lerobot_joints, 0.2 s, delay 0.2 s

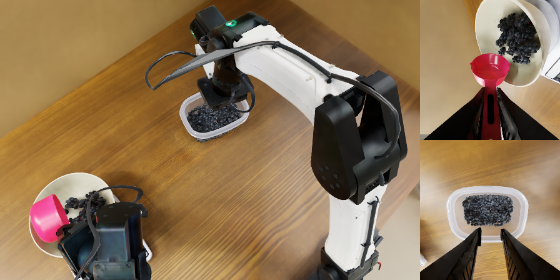R joints -10 116 96 -62 0 7, 417 -325 115, 16 -3 -99, -28 -96 -2, 28. L joints -42 96 60 -15 -49 72, 381 79 167, 81 29 -51, -58 25 -78, 19. Camera 145 -44 745, 32 -29 -90, -68 -74 0
{"right_j1.pos": -10.0, "right_j2.pos": 115.5, "right_j3.pos": 96.4, "right_j4.pos": -61.9, "right_j5.pos": 0.2, "right_j6.pos": 6.7, "right_grip.pos": 30, "left_j1.pos": -42.0, "left_j2.pos": 96.4, "left_j3.pos": 59.7, "left_j4.pos": -14.6, "left_j5.pos": -49.3, "left_j6.pos": 71.7, "left_grip.pos": 20}

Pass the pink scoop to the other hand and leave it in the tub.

{"right_j1.pos": -9.4, "right_j2.pos": 114.9, "right_j3.pos": 96.4, "right_j4.pos": -62.5, "right_j5.pos": 0.1, "right_j6.pos": 6.2, "right_grip.pos": 43, "left_j1.pos": -38.9, "left_j2.pos": 89.3, "left_j3.pos": 66.3, "left_j4.pos": -23.9, "left_j5.pos": -33.5, "left_j6.pos": 38.0, "left_grip.pos": 0}
